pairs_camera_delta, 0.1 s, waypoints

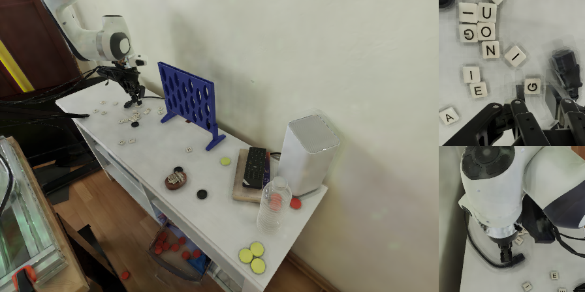R -378 -207 1009, 2 72 69, -84 -36 40, 29. Camera 569, -3 -72 -69

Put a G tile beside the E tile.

position x=+2 y=+7 z=+7 rotation rx=+0.6 ry=+0.5 rz=+0.2 grip=-1
